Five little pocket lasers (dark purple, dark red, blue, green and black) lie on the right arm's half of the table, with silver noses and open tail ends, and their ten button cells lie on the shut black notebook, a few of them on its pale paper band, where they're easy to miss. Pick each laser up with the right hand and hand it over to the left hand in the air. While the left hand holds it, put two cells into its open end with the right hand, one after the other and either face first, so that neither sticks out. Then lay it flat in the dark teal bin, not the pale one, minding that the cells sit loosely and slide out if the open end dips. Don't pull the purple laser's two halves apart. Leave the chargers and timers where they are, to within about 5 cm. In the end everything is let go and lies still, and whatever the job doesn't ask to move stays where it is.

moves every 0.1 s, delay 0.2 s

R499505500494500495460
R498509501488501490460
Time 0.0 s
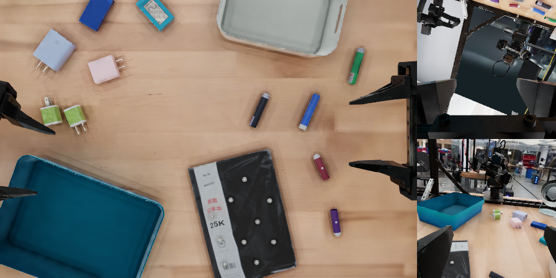C592 R549668247400504495494493600080 L444668238598501479520530593080

R497510501485502488460
R497512501485502487478
R497511501485503487490
R497511501485504487500
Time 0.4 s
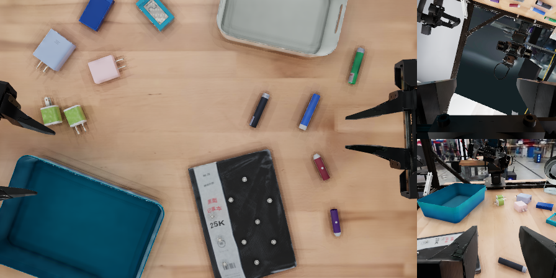C592 R548671247401516495497509600032 L444668238598501479520530593080

R497511501485504488500
R497511501485505488500
R497511501486506488500
R497511501486506488500
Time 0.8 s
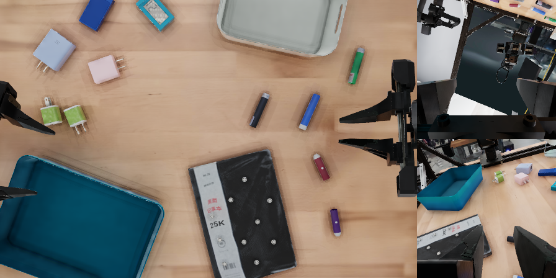C592 R547676248406535495507531595026 L444668238598501479520530593080

R497511501486507488500
R497511501486508487500
R498511501486508487500
R498511502487509488500
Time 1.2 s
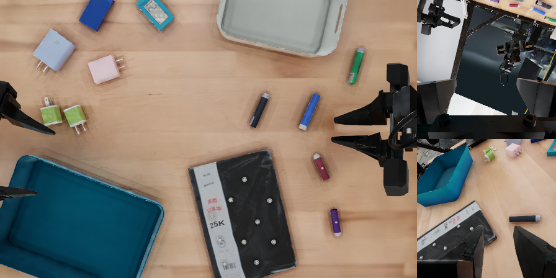C592 R546680248413548496520544587026 L444668238598501479520530593080

R498512501488509488500
R497511501488510488500
R497511501488511488500
R498511501488511488500
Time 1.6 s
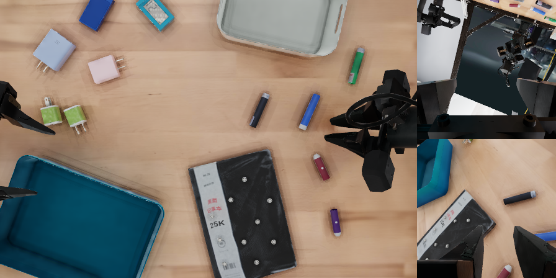C592 R544684249422563496539553575026 L444668238598501479520530593080

R498510501489511489500
R497511502489512489500
R497510501490512489500
R498510501490512488500
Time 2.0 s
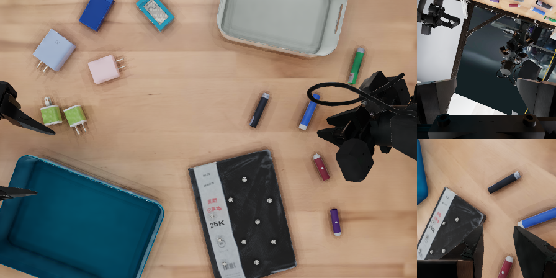C592 R543689250434575498560554559026 L444668238598501479520530593080

R498510500491513488500
R498511500491513488500
R498511500491513489500
R498511502492514489500
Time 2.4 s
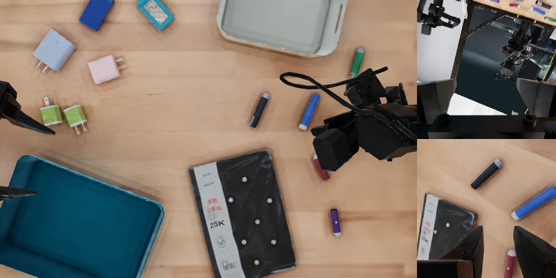C592 R542694250449586498580548537026 L444668238598501479520530593080

R498511501493515489500
R498510501493515488500
R498510502493516488500
R498510501494515489500
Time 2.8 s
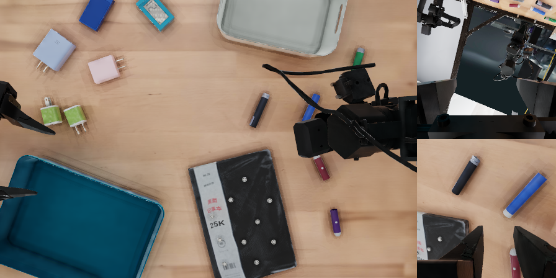C592 R542698251463593499592537516026 L444668238598501479520530593080

R499511500495515489500
R498510501495516489500
R499510501496516488500
R498510501497516489500
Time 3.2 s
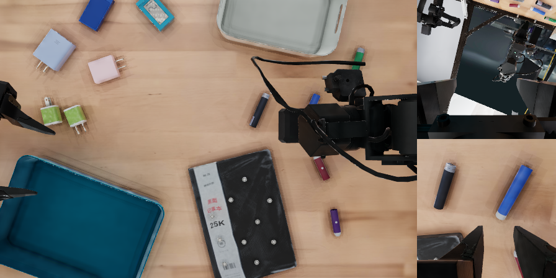C592 R541703252478598499597522493026 L444668238598501479520530593080

R500507500498509493500
R500505500498508494500
R499506500499509494500
R499506501499510494500
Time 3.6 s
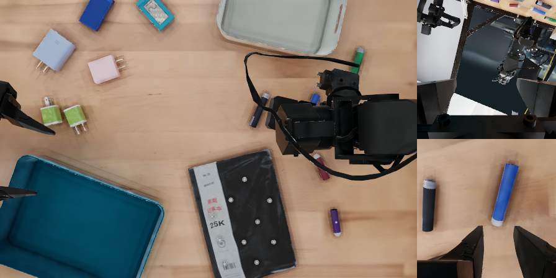C592 R541705252489599499597511478026 L444668238598501479520530593080

R499503501499506496500
R500503501499505496500
R500505500499507495500
R500505500500509494500
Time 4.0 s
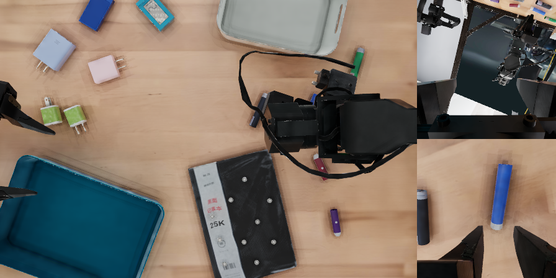C592 R541707252496600499595503468026 L444668238598501479520530593080

R500504501500507495500
R500502501500503498500
hold
hold
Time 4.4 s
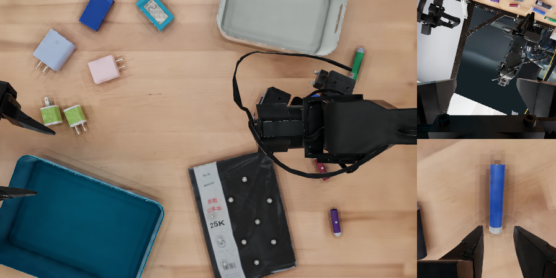C592 R541709252503600499591497459026 L444668238598501479520530593080

hold
hold
R501506501 L502499500501500500460
R501513503 L504498500501499500460
R501514503 L507496500502499499460
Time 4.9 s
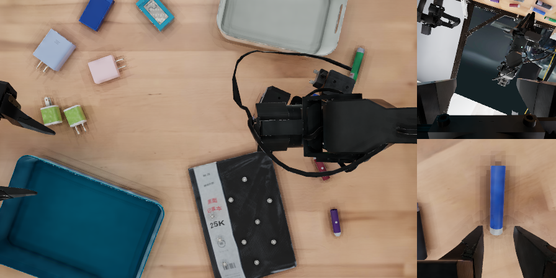C592 R541709252503600499591497459026 L445668238598501479520530593074

R500512502 L509496500502498499479
R500506501500501500473 L512495500503497499491
R501502500500500500473 L514495499504497499500
R498491499500500500486 L517494499505497499500
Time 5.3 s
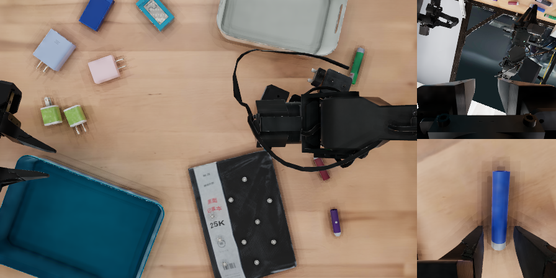C592 R541714253502600499591497459020 L447667238598501480518528594029

R495480499500499500487 L520495498505496499500
R491478498501493505487 L521497497505496498500
R490482497502487510487 L521500497505496499500
R488485496502484512490 L521503497505496499500
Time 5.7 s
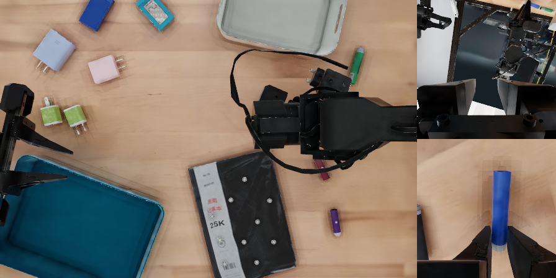C592 R540710253502600499592498460013 L454665238599501486514521597028

R487486497503484512490 L521504495506496499500
R486487496504484511490 L520506496506495499500
R486487496505485512490 L519507495505496499500
R486488496506485512490 L518508496505496499500
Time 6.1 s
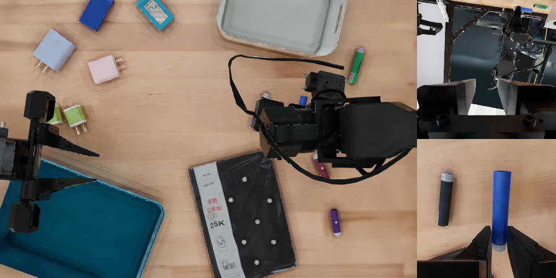C592 R535704251486599500597513481013 L463668237600503491509513599028

R486488496506485512490 L516508497505496500500
R484489496506485511490 L515506498504497500500
R484489495507484511490 L513504498504497500500
R485490496507485511490 L512503498503497499500
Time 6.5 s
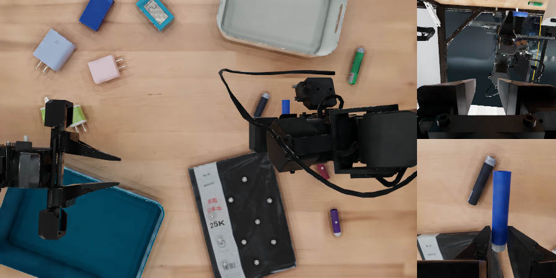C592 R529699249470595501595530504013 L469671235600503496504506600028

R485490496508486512490 L510502498503498499500
R484490495508486512490 L508502500
R483489495509486512490 L508501500502499500500
R483490496509487512490 L506501499
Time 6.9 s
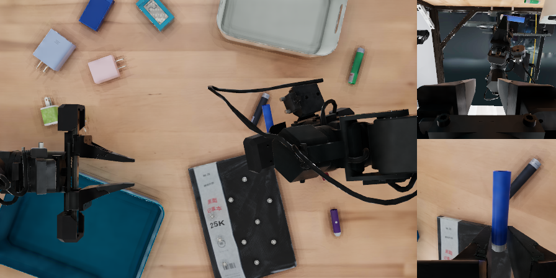C592 R522695246453588502585545530013 L474672235600502500500501600028

R483491495510487512490 L504500500501499500500
R483491495510488512490
R482490495511488512490
R482491495511488512490
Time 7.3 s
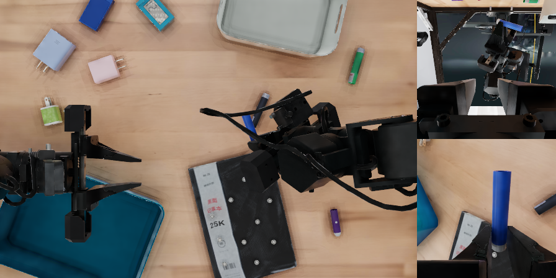C592 R516692244440580502571552548013 L476673235600502500500500600028

R482491495512489513490
R482493495512489512490
R482492495512490512490
R482492495513491512490
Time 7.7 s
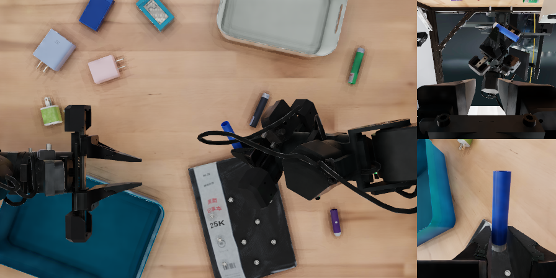C592 R509688241427568501552554566013 L476672235600502501499500600028

R482492495513491513490
R482493495514492513490
R482493495514493513490
R481494495514493512490
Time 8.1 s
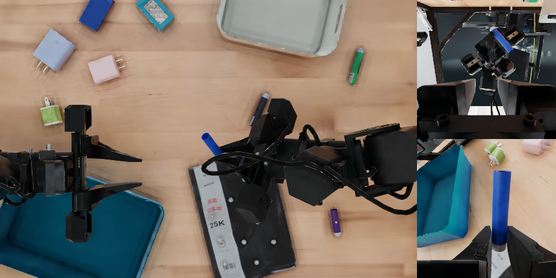C592 R502686238416554501532549581013 L476672235600502501499500600028

R481493495514493512490
R481493495514495513490
R481492495515496514490
R481493494515496514490
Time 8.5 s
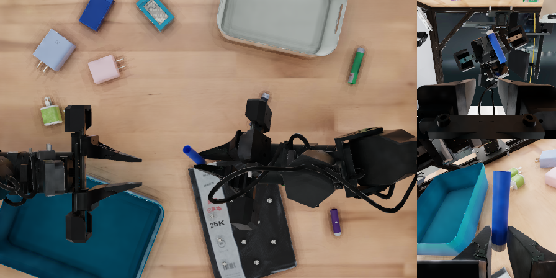C592 R495684236408538500515536592013 L476672235600502501499500600028

R481494495514497513490
R488497498509498508490
R490496499507499506490
R489497498507499506490
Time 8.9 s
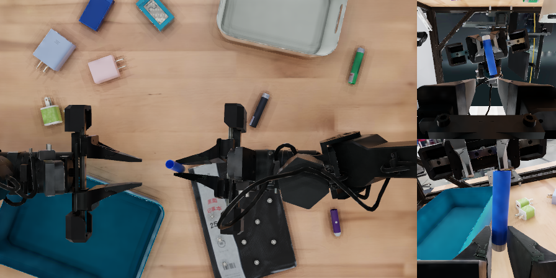C592 R488682233402521500504520598013 L476672235600502501499500600028

R489497498508500507490
R492498498507500506490
R495498498504500503490
R496499500502500503490
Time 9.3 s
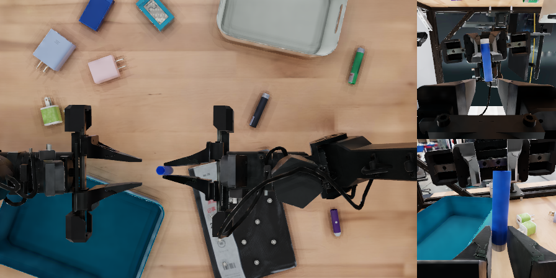C592 R484681232401512500501511599013 L476672235600502501499500600028

R495499500503500503490
R495500500504500503490
R495498499504500503490
R495499499503500504490
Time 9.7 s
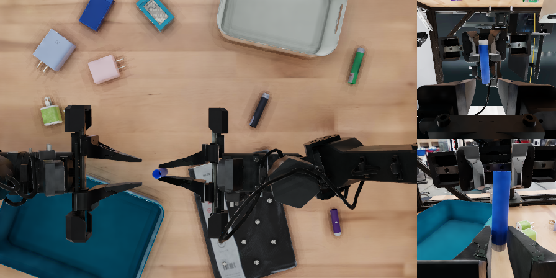C592 R482681232400508500501505600013 L476672235600502501499500600028

R496499500503500503490
R498499500
hold
hold
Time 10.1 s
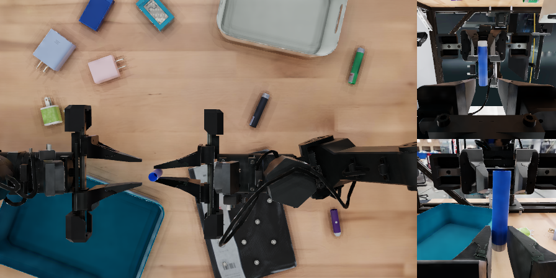C592 R481681232400504500501502600013 L476672235600502501499500600028

hold
L507500497
L514500495
L517499496
L515500498
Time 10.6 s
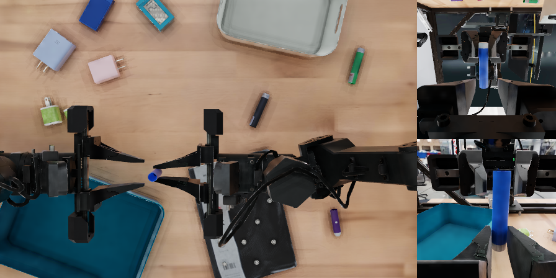C592 R481681232400504501501501600013 L477673234600502501499500600028

L508500499500500500471
L502500499500500500471
L500500499500500500483
L501499499500500500487
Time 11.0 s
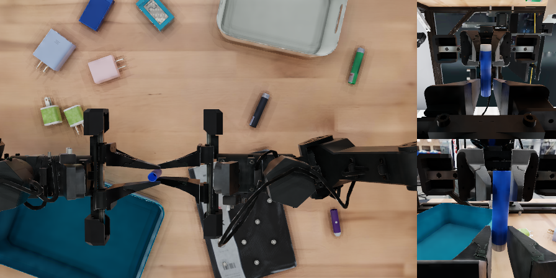C592 R481681232400504501501501600013 L482673234600502501499500600014

L501500500500500500487
L501499500500500500487
R500500501500500500514
R500500501500500500511
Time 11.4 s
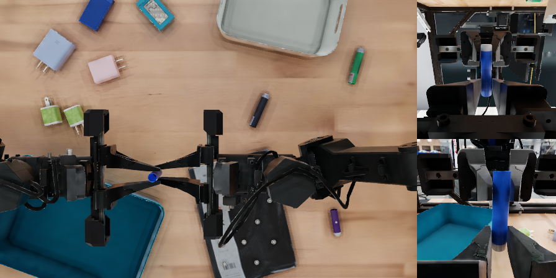C592 R481681231400504500501501600013 L482673234600502501499500600014

R500501500500500500508
hold
hold
hold
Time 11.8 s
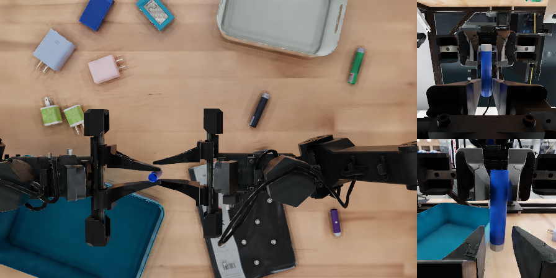C592 R481681232400504501501501600023 L482673234600502501499500600014

R510502496500500500492
R519504493500500500492
R525507488498498493495
R525509485496495486500
R524510484495494481500
R524512484496494480500
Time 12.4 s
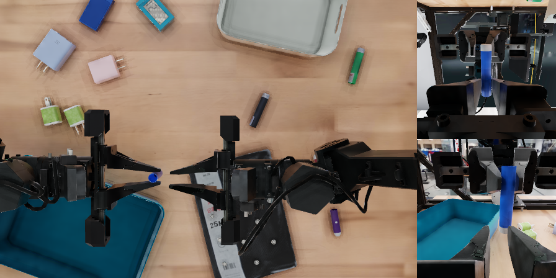C592 R488682228400509499499502600016 L482673233600502501499500600013

R523511484497495480500
R523512483497496480500
R523512482497496480500
R522511482498497480500
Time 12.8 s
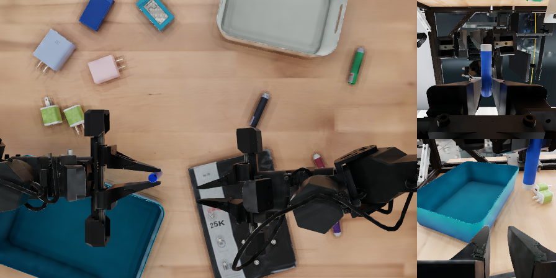C592 R498686222407536491493508599016 L482673233600502501499500600013

R522511482499498480500
R523511482500498480500
R523512482500498479500
R523512482500499479500
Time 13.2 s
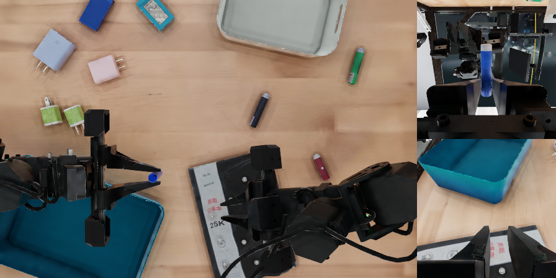C592 R507690215422561486492512599016 L482673233600502501499500600013

R523513482502500479500
R523514481503500479500
R523515482504501480500
R521514483504501482500
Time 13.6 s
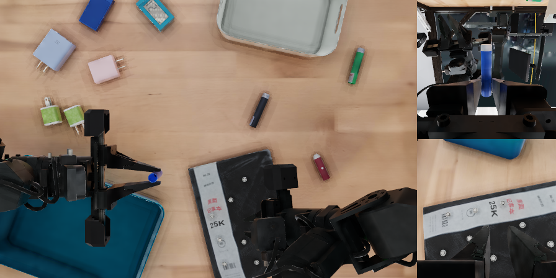C592 R516695208442581488495511599016 L482673233600502501499500600014

R513510490503501488500
R510508492503501490500
R510508492503501491500
R510508492503501491500
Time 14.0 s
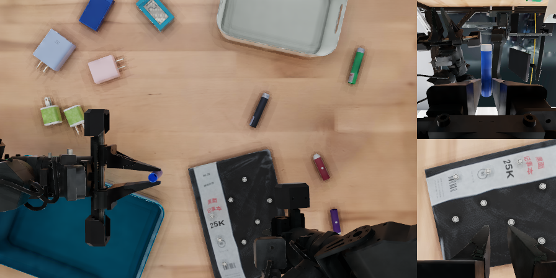C592 R523700203462592494498506600016 L482673233600502501499500600014

R507507493503501493500
R506505495502501494500
R505505496502501496500
R503504498501501497500
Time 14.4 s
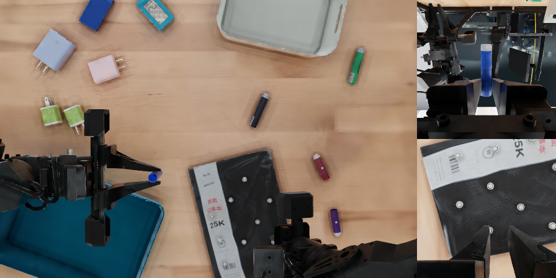C592 R526702200471596498500502600016 L482673233600502501499500600014

R502504499501501497500
R502504498501501497500
R502505498502501497500
R502505498502500497500
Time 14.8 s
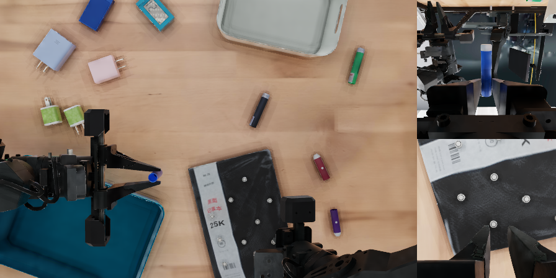C592 R527704199476597500501500600016 L482673233600502501499500600014

R501502499
hold
hold
hold
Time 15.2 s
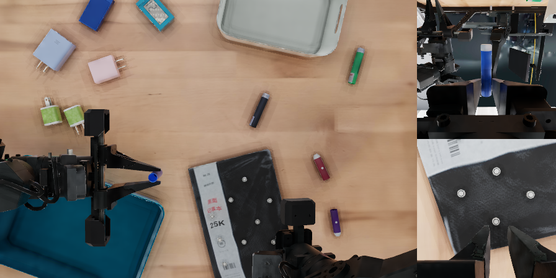C592 R528706198479598502501498600016 L482673233600502501499500600014

hold
R499507500
R497512500
R497514500
R498514501
R499510500
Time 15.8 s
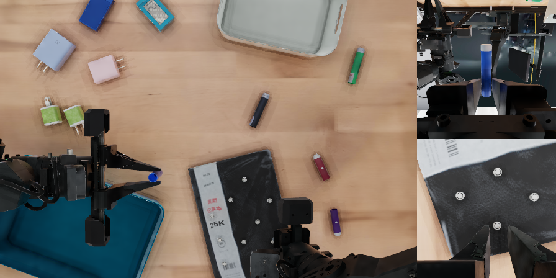C592 R527709198479598502502498600016 L482673233600502501499500600014

R500507500
R500503500500500500484
R500500501500500500484
R501500501500500499494
